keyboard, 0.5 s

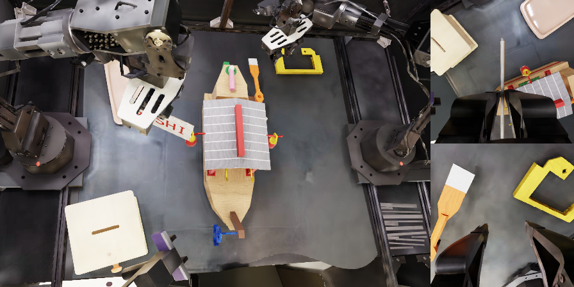R 329 759 537, 13 99 -6, 80 -7 60, 46. L -3 490 216, -1 100 -1, 38 1 93, 3. Camera 861, 17 93 32, 98 -18 0

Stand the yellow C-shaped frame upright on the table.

R> d20 f14 w26 k5 e17 L> f1 x3
